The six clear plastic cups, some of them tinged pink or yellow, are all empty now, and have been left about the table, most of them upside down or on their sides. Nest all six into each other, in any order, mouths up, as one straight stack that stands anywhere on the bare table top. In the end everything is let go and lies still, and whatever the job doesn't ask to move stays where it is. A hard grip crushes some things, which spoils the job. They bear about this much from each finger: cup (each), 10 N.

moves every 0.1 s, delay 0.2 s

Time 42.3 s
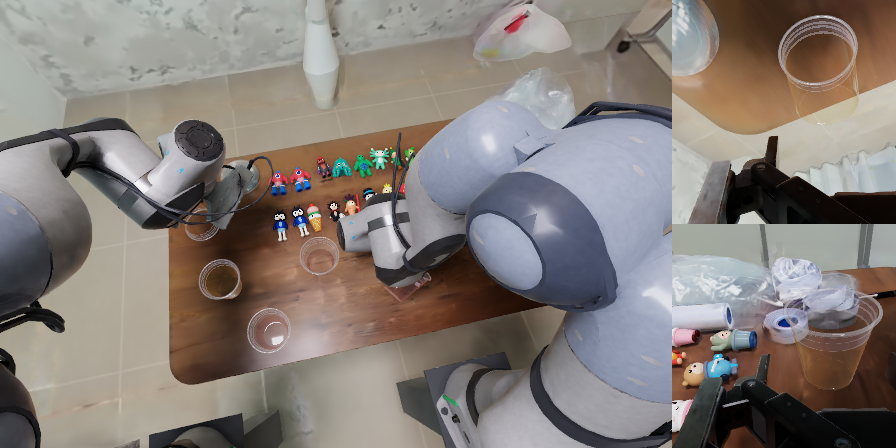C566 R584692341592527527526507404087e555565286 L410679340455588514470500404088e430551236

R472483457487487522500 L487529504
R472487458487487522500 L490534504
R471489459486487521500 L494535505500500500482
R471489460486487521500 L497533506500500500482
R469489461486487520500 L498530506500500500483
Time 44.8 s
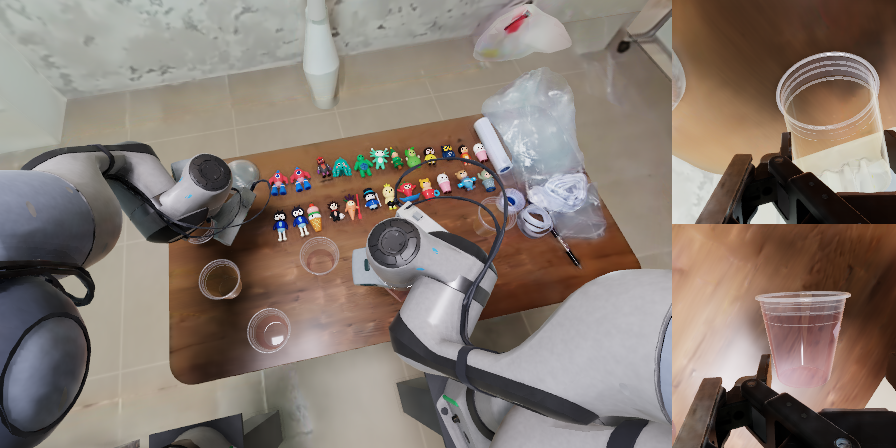C566 R541687298525596510571489430087e587546229 L407699338455588513470499405070e429558249

R492499495499498505500 L498508510
R494499497499498504500 L498508510
R494499497500498504500 L498508509
R495498497500498503500 L499507507
R496498497 L500507503
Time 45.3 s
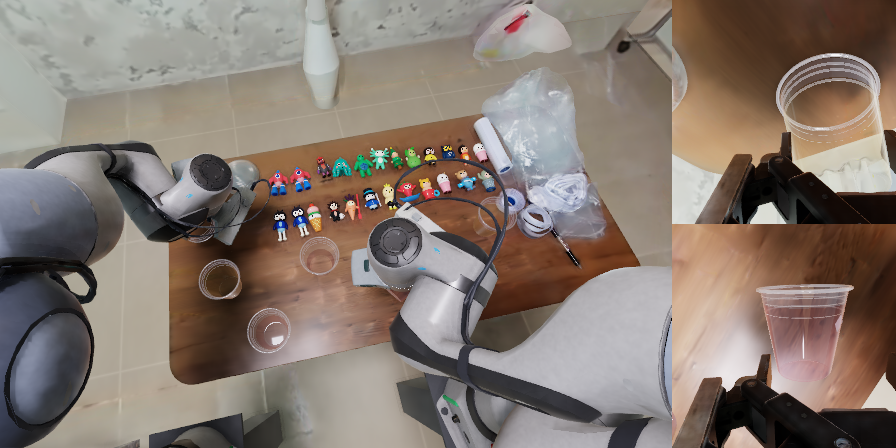C566 R540688298523597509571490431087e588546230 L406700339455588514470500405070e429559250

R498498497 L501506500
R499497498 L501506498
R501497499 L501506497
R501497500 L501505497
L501505497
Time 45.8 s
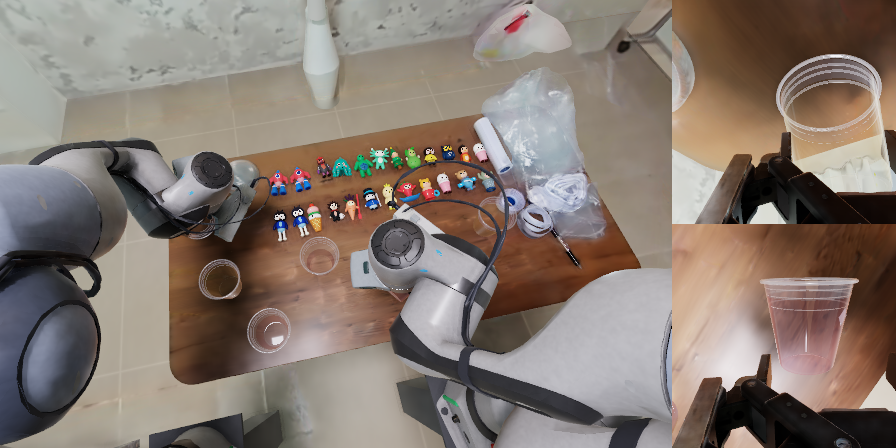C566 R538688297521597509573491432087e589546230 L406700341455588514470500405070e429559251

L501505497
L501505497
L501505497
L501505497
L501505497
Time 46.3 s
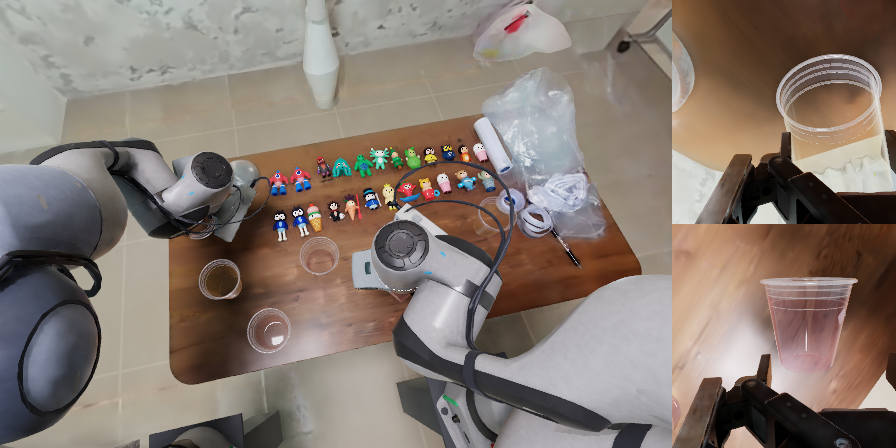C566 R538687297520598510573492432087e589546229 L406700341454588514470500405070e429560251

R497514502 L501505497
R494526503 L501505497
R493541503 L501505497
R494553503 L501505497
R497547503499501497500 L501505497
R498548503499501497500 L501505497
R497547505 L501505497
R496540509 L501505497
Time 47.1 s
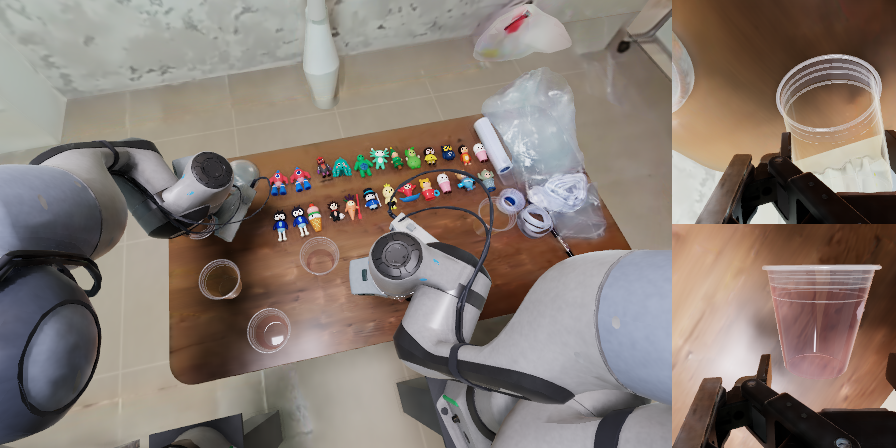C566 R537697296519598510573493433087e580545238 L406700341454588514470500405070e429560251

R495536509 L501505497
R496524514 L501506497
R497514518 L501508497
R501506521 L501508497
R505501521 L501508497
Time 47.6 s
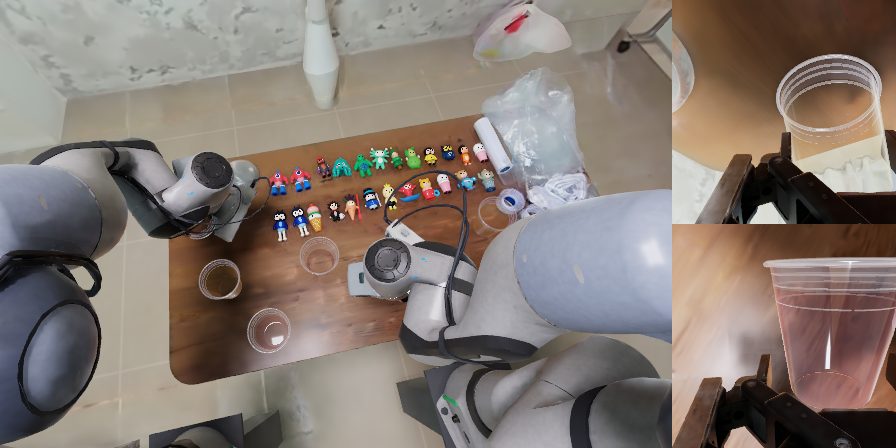C566 R537707298520597509573491432087e569546252 L406700341454588514470500405070e429560251

R512501518500500500494 L501501497
R516502516499499499494 L501494497
R519502515499499499495 L501481497
R519503515 L501468497
R517503515 L502461497497500491500
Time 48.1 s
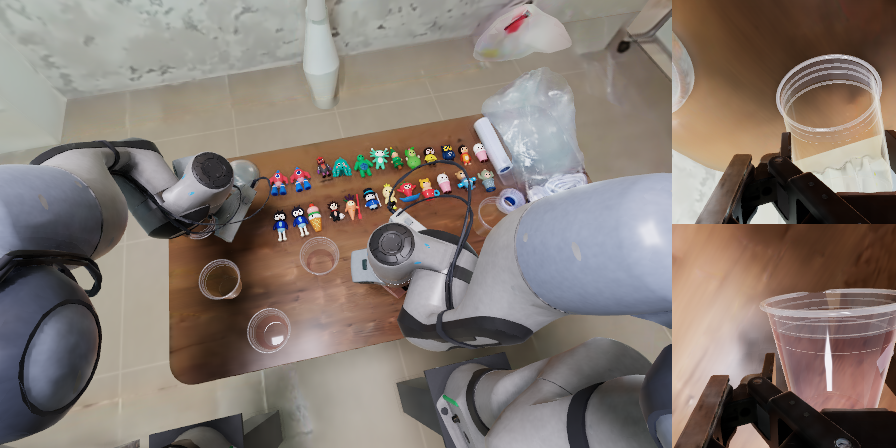C566 R540707304520598509572492431082e569547254 L406700341454588515470500405070e429559251

R515503516 L503456494493500484500
R514501516 L503458491491500478500
R513500516 L502462488491501475500
R513496516 L505471484490501474500
R513493515 L511479481490502473500
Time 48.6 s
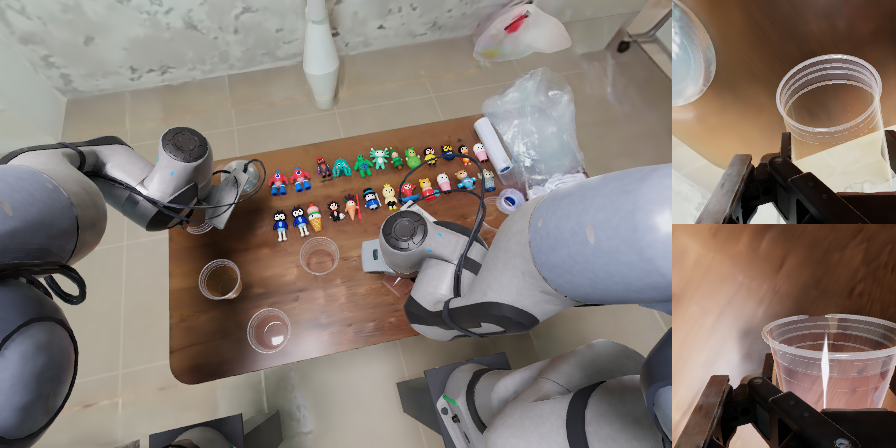C566 R544706308520598508571491431082e571547255 L408694343465593511471500404070e428557248

R512488514503498498500 L517485481490502473500
R512484512505499495500 L521488482490502472500
R511479510511499490500 L522490484491502472500
R511476510516499485500 L522491486491502471500
R508471508520500483500 L522494489491502470500
